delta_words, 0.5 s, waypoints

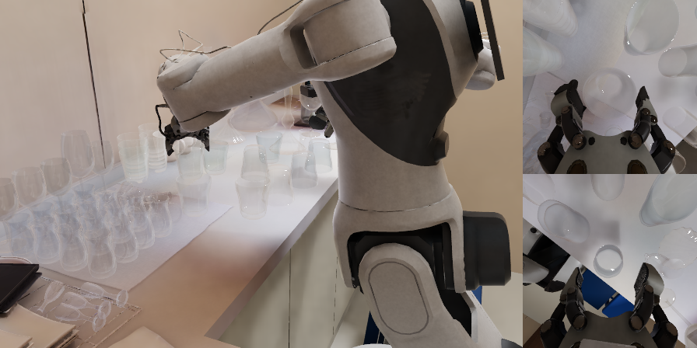R 172 393 1398, -48 86 -15, -29 0 96, 95. L -200 400 1261, -6 87 50, 99 0 12, 93. Camera 509, 0 35 94, 100 1 0

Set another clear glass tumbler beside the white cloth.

R down 27 near 4 tipaway 0 close 1 L left 2 down 14 near 1 tipaway 0 close 30
